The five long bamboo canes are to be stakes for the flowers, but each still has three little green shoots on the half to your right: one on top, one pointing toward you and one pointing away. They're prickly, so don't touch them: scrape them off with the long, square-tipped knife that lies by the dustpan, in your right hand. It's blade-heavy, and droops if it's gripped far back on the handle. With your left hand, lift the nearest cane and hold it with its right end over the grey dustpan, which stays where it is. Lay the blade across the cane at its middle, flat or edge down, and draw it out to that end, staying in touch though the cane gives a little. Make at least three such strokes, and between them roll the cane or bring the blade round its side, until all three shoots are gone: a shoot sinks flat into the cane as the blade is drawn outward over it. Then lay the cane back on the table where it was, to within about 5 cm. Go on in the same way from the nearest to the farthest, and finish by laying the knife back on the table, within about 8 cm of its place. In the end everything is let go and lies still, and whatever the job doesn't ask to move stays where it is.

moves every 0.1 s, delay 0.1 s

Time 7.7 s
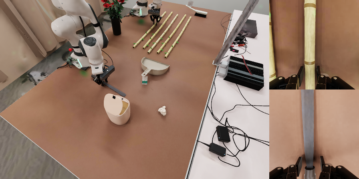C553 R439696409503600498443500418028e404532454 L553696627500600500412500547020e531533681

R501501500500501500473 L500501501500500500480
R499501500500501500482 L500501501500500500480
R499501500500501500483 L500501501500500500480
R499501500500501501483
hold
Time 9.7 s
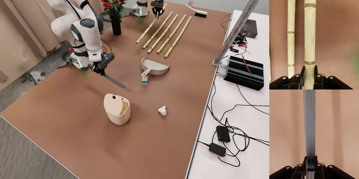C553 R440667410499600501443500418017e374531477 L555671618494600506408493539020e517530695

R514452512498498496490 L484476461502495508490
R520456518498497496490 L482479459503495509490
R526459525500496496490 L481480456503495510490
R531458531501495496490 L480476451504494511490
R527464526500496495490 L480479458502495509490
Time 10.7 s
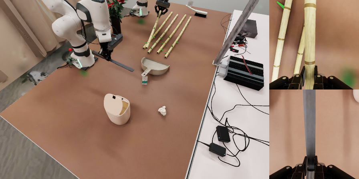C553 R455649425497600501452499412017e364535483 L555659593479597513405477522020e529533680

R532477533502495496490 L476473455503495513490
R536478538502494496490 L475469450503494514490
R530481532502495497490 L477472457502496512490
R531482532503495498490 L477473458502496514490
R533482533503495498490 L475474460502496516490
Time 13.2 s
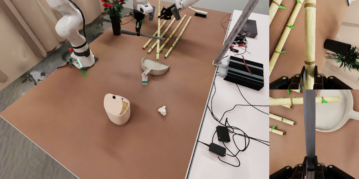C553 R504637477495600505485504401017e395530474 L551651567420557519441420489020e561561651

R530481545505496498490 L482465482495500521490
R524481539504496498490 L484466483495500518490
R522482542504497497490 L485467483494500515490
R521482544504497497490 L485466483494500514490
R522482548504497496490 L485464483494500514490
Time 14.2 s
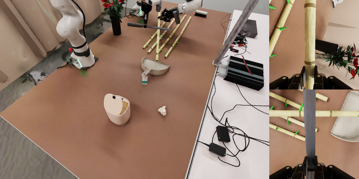C553 R517635504498600507490507401017e407531476 L549649565410541517457411487020e567569648

R512487541502500494490 L489471490495501506490
R511487542501501493490 L493481494497501503490
R512488546501501492490 L497491498
R510488538500500493490 L499497500
R509488540500500493490
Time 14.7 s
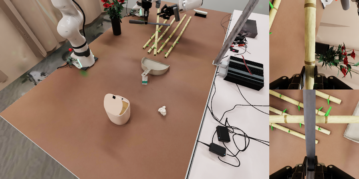C553 R519637520503600508489508401017e410532478 L546641561409537516461408492020e567569649

R510488541500501493490 L500501502
R511489546500501492490 L499501502
R510488538501501494490 L499501502
R509490536501500494490 L499501502
R510492532501500495490 L499501502
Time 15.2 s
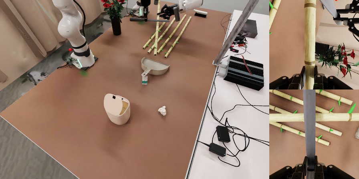C553 R520638534507600506488507401017e413533480 L547641562408537516461408491020e567569649

R511492530501500494490 L499501502
R510492529501500495490
R509491526501500495490
R509488519501500496490
R509488515501500496490
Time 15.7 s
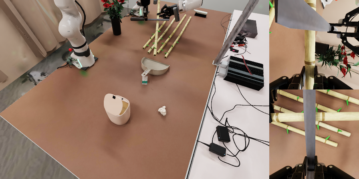C553 R521641543510599505487507401017e417534481 L546642562408537516462408491020e567569649

R508489512501499496490
R508490512501499496490
R507490512502499497490
R507491513502499497490
R507492514502499497490
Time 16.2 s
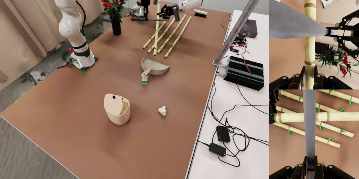C553 R522643545510599505486507401017e419535482 L546642563408537517461408490020e567569649

R506491513501499497490 L500500498
R505490511501499497490 L499499497
R504490510502498498490 L499499497
R504489509502498498490 L499499497
R504490509502498498490 L499499497
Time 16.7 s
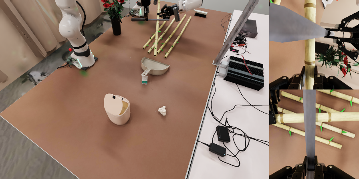C553 R522643546511599505485506401017e420536482 L547642563409537516461408490020e567568649

R503490509502498498490 L499499498
R503491507502498498490 L499500498
R502492504 L499501499
R502494501 L500502499
R501495499 L501503500
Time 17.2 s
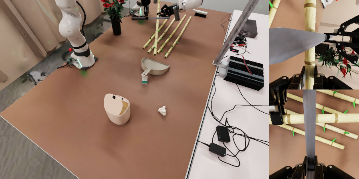C553 R523642548513599506487508401017e420536482 L546641562409538516461408491020e567568649

R501496498 L501503500
R500497497 L501503500
R499498497 L501503500
R498498498 L501503500
R498498499 L501503500
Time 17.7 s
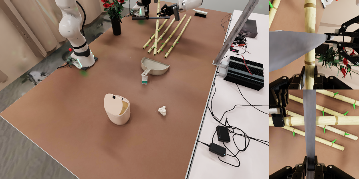C553 R524641548513599507488508401017e420536482 L546641562409538516461408491020e567568649

R497498500 L501503500
R497498500 L501502500
R498498499
R498498498
R498499498
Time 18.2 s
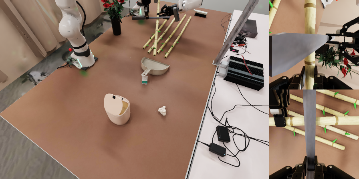C553 R524641548513599507488509401017e420536482 L546642562409537516461408491020e567568649

R498500498
R498501498
R498502498
R498502498
R498502498
R498501498
hold
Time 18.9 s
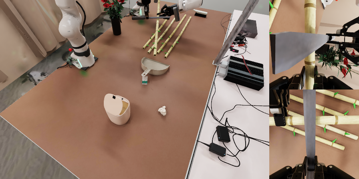C553 R523641548513599507487509401017e419536482 L546641562409537516461408491020e567568649

hold
hold
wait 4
R499507499
R498513498
R497514486499500500490
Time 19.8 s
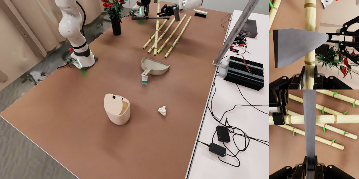C553 R522642547513599507487508401017e419535482 L546641562409537516461408491020e567568649

R497514474
R497511462498500500490
R494510453497501500490
R494507461497501500490 L499498500
R493507462497501500490 L499498500
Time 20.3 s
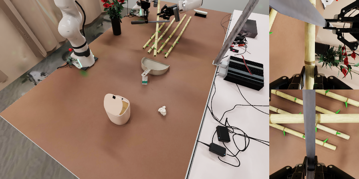C553 R521646535512599504487506401017e416534480 L547642562409537516461408491020e567569649

R492506462497500499490 L499498501
R494506470
R494506465498500499490
R494506462498500500490
R495505469
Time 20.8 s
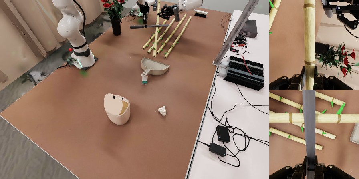C553 R519648521511599501487502401017e412533479 L547642562409537516461408491020e567569649

R495506465498500499490
R495507463497500499490
R495506470
R495506466
R495506462
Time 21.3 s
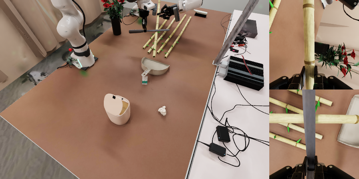C553 R517650508511599498487499401017e408532477 L546642562409537516461408491020e567569649

R496505468498500499490
R495506465
R495506463
R496505470
R496506467
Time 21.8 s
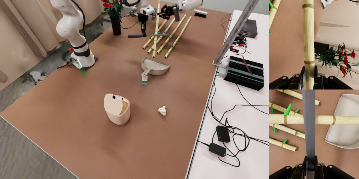C553 R515653494510599496486498401017e405531476 L546641562409537516461408491020e567569649

R495506464
R496505471
R496506467
R496507465
R497505472
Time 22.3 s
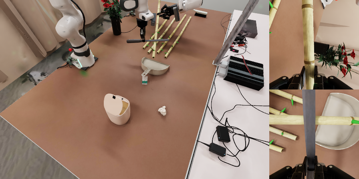C553 R513655480511599496486498401017e404531474 L546641562409537516461408491020e567569649

R496507468
R496508465
R497506472
R497508468
R497509466
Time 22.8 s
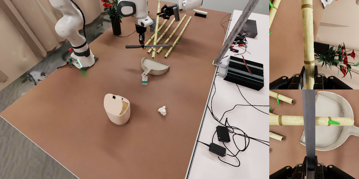C553 R511658468511599496486498401017e404530472 L546641562409537516461408491021e567569649

R499508472
R499510469
R499512466
R501512473
R501515469
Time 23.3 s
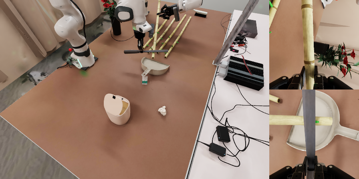C553 R508661454511599496486498401017e404531470 L546641562409537517461408491021e567568649

R502517466
R504516472
R503518468
R503519465
R503518466
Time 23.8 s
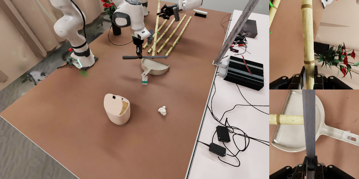C553 R506664441512599496486498401017e406531467 L546642562409537516461408491021e567568649

R505510462501498501490 L501499499499499499490
R507501460502498502490 L501498499499499498490
R511497470501498502490
R516482481502498504490 L500498501499500497490
R520471493503497506490 L500498501499500496490
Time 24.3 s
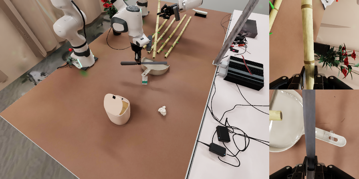C553 R504664428511599497487499401017e407531465 L546641562409539515460409492021e566567649

R523461500504497507490 L500498501498500495490
R521467500503497505490 L500499502499500496490
R520464501503497505490 L500499502499501495490
R518462502503497506490 L500499502498501494490
R517457503504497507490 L500499502498501493490
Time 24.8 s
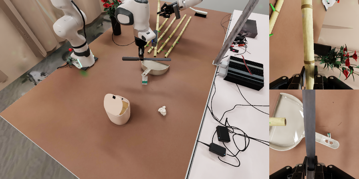C553 R509652428504600502490502401017e407531465 L547639561411543514456411494021e564563651

R516465502503497505490 L499500502498501494490
R517463502503497505490 L499499502498501494490
R517462501503497506490 L499499501498500493490
R518457502503497507490 L499498501498500492490
R518466501502498506490 L499499501498501493490
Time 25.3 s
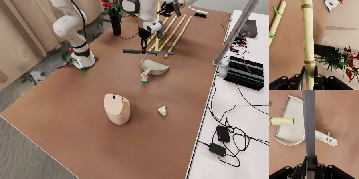C553 R511636429497600506493505400017e408531465 L547638561414549511450414496021e562559653

R521468506503498507490 L498499501498501493490
R522470512504497508490 L498499501498501493490
R524468517505497510490 L498499500498501493490
R525476527505497510490 L498499500499501493490
R525485535504497510490 L498499500499501493490
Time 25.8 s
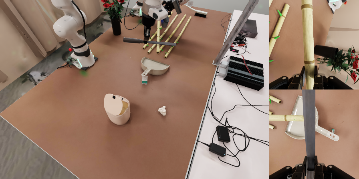C553 R514621434489599511496510401017e410532464 L547636562417556509444417499021e559555656

R524493541504498510490 L498499500499501494490
R520500531502500509490 L499500500499501495490
R519502532502500509490 L499501500499501496490
R517502534502501509490 L499502499500501496490
R517501540503501509490 L499502499500501496490
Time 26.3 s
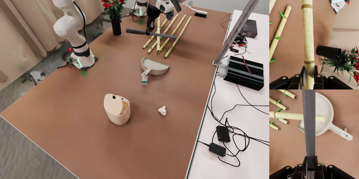C553 R517618449480597515501515401017e416534464 L547635562420560508440420500021e557552657

R516502531501501508490 L499502499500501497490
R517502533501501508490 L499501498
R516502535501501509490
R517501541502501509490
R516502532501501508490
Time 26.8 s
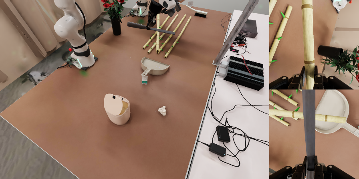C553 R518617463473595518502519402017e421536465 L546636562422561509438421501021e556552657

R517503534501501508490 L502500499
R516503536502501509490 L502500500
R517502542502501510490 L502500499
R516503532501501508490
R517503534501501508490
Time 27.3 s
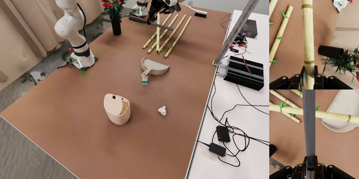C553 R520615478465592521504523403017e427538466 L547636562422562509438422501021e556552657

R516503537501501509490
R516502543502501510490
R516504534501501508490
R517505535501501509490
R516505537501501509490
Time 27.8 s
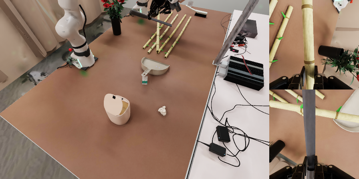C553 R522614492459588523505528404017e435542468 L547636561422562509438422501021e556552657

R516503543501501510490
R516505534500501508490
R515506537500501508490
R514507539500502508490
R513507544501502509490
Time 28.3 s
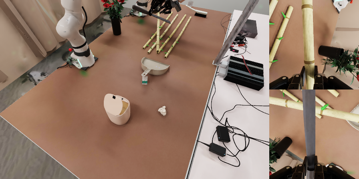C553 R523613506452584525506531405017e442548471 L547636561422562509438422501021e556552657

R512510548500502508490
R510513549499502506490
R509514544498502505490
R507514540498503505490
R507514535498503504490
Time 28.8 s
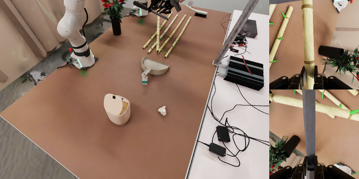C553 R523614523448581526506534406017e448553475 L547636561422562509438422501021e556552657

R507514531498504503490
R508514527497504503490
R508514523497504502490
R509513520498504502490
R509513517498504502490
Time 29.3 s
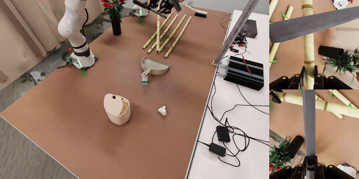C553 R522615532447581525507534406017e449555478 L547636561422562509438422500021e556552657

R509513515498504502490
R509513515498505503490
R509513515498505503490
R509513516497504503490
R509513513497504502490
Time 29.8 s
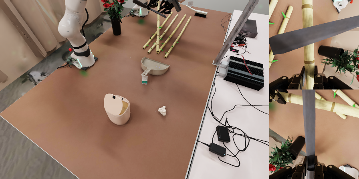C553 R522615535447581526506534406017e449555479 L547636561422562509438421500021e556552657

R509513511497504502490
R509512508497504502490
R509512505498504502490
R510512505498504502490
R509512505498504502490
